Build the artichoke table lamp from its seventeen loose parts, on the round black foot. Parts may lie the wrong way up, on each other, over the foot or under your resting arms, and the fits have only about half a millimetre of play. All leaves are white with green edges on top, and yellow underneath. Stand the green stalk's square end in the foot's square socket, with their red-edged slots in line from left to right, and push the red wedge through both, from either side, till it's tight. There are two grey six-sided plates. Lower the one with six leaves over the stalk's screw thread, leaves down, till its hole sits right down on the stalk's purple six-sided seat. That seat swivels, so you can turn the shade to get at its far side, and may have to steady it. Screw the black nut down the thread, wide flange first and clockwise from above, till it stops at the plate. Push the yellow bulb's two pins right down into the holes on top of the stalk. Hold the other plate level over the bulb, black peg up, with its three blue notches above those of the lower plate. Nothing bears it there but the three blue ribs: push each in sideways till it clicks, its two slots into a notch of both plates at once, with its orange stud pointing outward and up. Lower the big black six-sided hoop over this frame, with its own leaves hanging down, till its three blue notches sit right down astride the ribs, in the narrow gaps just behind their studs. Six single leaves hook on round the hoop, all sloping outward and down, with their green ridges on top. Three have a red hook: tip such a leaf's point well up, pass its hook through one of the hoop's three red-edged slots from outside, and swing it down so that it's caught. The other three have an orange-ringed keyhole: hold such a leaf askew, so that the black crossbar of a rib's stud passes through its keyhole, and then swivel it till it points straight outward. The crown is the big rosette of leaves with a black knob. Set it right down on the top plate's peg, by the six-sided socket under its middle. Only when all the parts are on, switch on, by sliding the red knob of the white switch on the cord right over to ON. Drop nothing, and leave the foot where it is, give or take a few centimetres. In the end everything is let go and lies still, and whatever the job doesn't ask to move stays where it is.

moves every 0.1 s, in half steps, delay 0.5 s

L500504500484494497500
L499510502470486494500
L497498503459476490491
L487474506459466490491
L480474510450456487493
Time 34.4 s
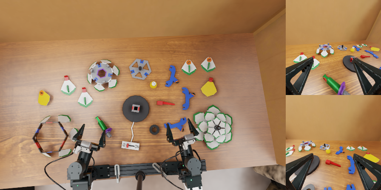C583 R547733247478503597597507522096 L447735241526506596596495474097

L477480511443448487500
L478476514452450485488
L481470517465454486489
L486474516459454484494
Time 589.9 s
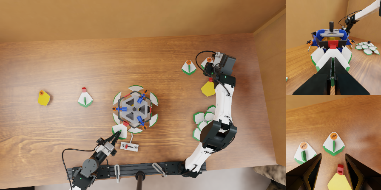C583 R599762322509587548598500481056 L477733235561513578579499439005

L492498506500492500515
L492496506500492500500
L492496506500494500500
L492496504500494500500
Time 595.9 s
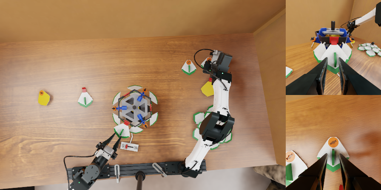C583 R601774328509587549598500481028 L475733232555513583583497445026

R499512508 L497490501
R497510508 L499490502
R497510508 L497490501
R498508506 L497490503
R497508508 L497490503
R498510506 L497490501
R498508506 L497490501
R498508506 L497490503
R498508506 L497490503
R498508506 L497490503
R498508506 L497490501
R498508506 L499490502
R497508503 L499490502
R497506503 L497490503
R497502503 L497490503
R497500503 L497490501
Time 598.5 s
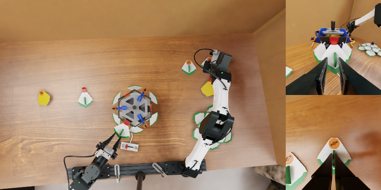C583 R601775329509587549598500481005 L475733232555513583583497445026

L499490502
L497490501
L497490503
L497490503
L497490503
L497490501
L499490502
L497490501
L497490503
L497490503
L497490503
L497490503
L497490501
L499490502
L499490502
L497490503
L497490503
L499490502
L499490502
R498492499 L497482501
R498480499 L498474499500500500500
R488448487503494499496 L499448497
R479416476505488498496 L499414496
R452402443510472495496 L500390500506502496500
R433386426520456492496 L501386504505504498500
R416378418527446488496 L499400527496522511507
R408380417529438489496 L501414547487542525507
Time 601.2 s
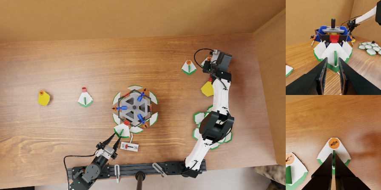C583 R600775329508587549598501481005 L475734232554517582584498445026

R404392411527436488496 L513428549483562532509
R404402410527434488496 L535428533485582531506
R403406409527434488496 L540424525493586525509
R403406409529434489496 L533416528503582522507
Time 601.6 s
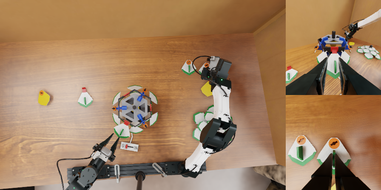C583 R594769318503586550600502492005 L473720233553517583584497446027

R403406409529434489496 L525420532508574520500
R401408406529434489496 L517420536513566517500
R401412402529434489496 L512430534519554513500
R401416400529434489496 L507444534519544511500
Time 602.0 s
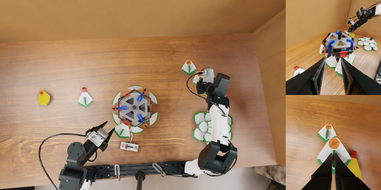C583 R579756300488580558597498523005 L469713245563548562572496430041

R403418401530434492496 L505456527518534508500
R403420401530434492496 L504462525515528505500
R402422398530434492496 L502468520513522505500
R403422396530434492496 L502472520512518502500
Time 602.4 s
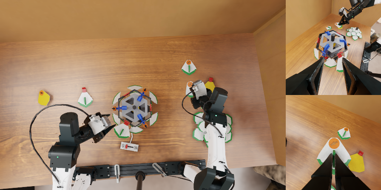C583 R567746286474575561588492547005 L471707250571560536550492414044

R405424395532436492496 L500476517510514501500
R407426396532436492496 L500478517506512500500
R408428394532438492496 L499482515506510500500
R410426394530438493496 L500486513507506498500
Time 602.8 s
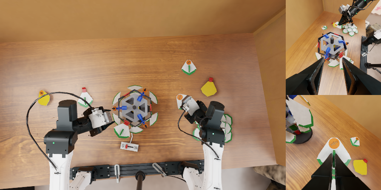C583 R553735269458570558569484570005 L471702253572564525536496407044

R413422398532440494496 L499488508508504496500
R415416403534442495496 L500488506506502496500
R432444440530456498496 L500488506506502496500
R450474474523470500496 L500488506506502496500
